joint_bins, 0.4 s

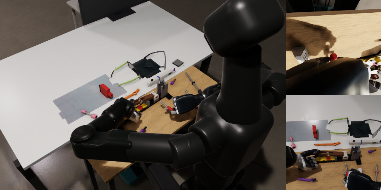R joints -42 -46 81 -31 -87 10 13, 324 -44 40, 47 28 -84, -12 96 26, 15, tips -30 89 169, -32 130 175, -33 99 117, -52 101 114, -69 103 109. L joints -64 50 -78 -19 -157 -8 56, 443 96 78, 57 -79 -25, -4 28 -96, 15, tips -7 92 172, -7 131 183, 6 98 122, 25 101 123, 44 103 122. Camera -267 552 1054, 55 -39 -74, -58 -81 0

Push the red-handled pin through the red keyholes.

133 130 113 135 131 119 125 0 128 128 128 128 128 128 128 128 128 128 128 128 128 128 128 128 128 128 128 128 128 128 0 128 128 128 128 128 128 128 128 128 128 128 128 128 128 128
